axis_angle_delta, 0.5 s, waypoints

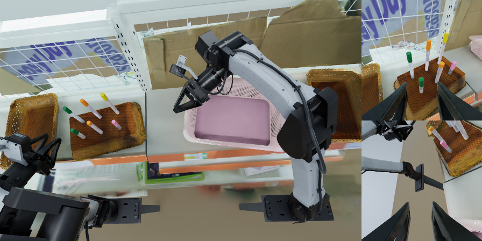R 278 55 218, -48 79 -39, 65 2 -76, 33. L 195 431 207, 89 -30 -35, -31 -95 2, 44. Camera 10 11 760, 38 6 -92, -2 -100 -7

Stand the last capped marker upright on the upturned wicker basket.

right position: 0.0 0.0 0.0; gripper: 3.4
left position: 0.1 0.1 0.4; rotation: 0.60 -0.80 -0.03 1.4; gripper: 4.4
